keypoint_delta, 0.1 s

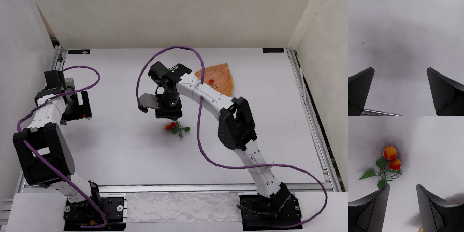R -11 887 534, -23 97 -2, -21 -3 98, 43. L -383 871 504, -13 91 40, 96 2 27, 87. Camera 963, 0 86 51, 100 1 0

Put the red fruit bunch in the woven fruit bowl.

R490501487514499488503503494 L500500500
